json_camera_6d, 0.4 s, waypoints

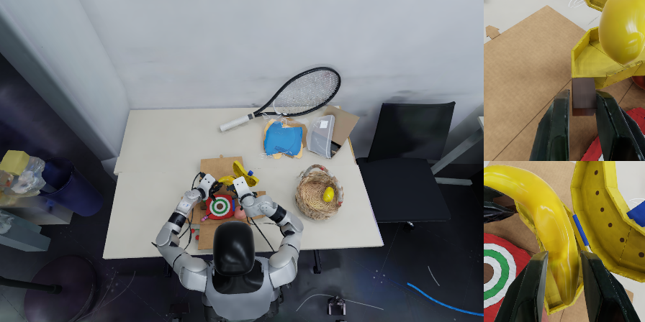R -9 117 1135, -25 -33 91, 91 -40 11, 23. L -100 103 1205, 63 -30 72, 71 61 -36, 16. Camera 1174, -1 -50 -86
{"right": {"position": [-0.009, 0.117, 1.135], "rotation": [-0.325, -0.858, -0.398, 0.912, -0.396, 0.109], "gripper": 0.023}, "left": {"position": [-0.100, 0.103, 1.205], "rotation": [0.331, -0.729, -0.599, 0.705, 0.613, -0.356], "gripper": 0.016}}

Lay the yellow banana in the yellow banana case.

{"right": {"position": [-0.008, 0.119, 1.143], "rotation": [-0.279, -0.885, -0.372, 0.932, -0.343, 0.118], "gripper": 0.004}, "left": {"position": [-0.107, 0.117, 1.199], "rotation": [0.278, -0.774, -0.569, 0.807, 0.509, -0.299], "gripper": 0.000}}
